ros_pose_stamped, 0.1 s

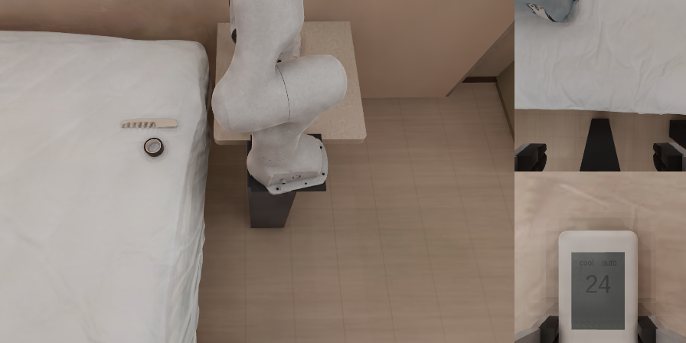R -22 -649 25, 3 -1 -100, 0 -100 1, 51. L 320 331 361, -2 0 -100, 3 -100 0, 78. Camera 47 38 936, -1 -36 -93, -100 1 0
right_pose: {position: {x: -0.0219, y: -0.6489, z: 0.0245}, orientation: {x: 1.000, y: 0.001, z: 0.014, w: 0.003}}
right_gripper: {position: 0.0509}
left_pose: {position: {x: 0.3202, y: 0.3311, z: 0.3612}, orientation: {x: 1.000, y: 0.014, z: -0.012, w: 0.002}}
left_gripper: {position: 0.0780}

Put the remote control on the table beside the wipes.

right_pose: {position: {x: -0.0287, y: -0.6477, z: 0.0203}, orientation: {x: 1.000, y: 0.001, z: 0.001, w: -0.001}}
right_gripper: {position: 0.0464}
